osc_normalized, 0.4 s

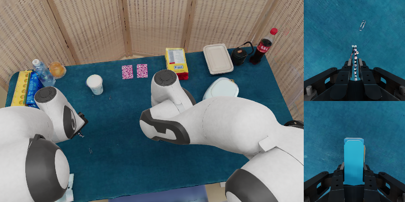R 403 -54 142, 0 -1 -100, -44 90 -1, 29. L 403 322 90, 0 -1 -100, -73 68 -1, 11. Camera 10 15 1072, 46 -3 -89, -8 -100 -1

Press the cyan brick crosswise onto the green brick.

[-0.003, -0.001, 0.103, -0.002, 0.000, 0.000, -0.45, 0.004, -0.169, 0.250, 0.000, 0.000, 0.000, 0.99]
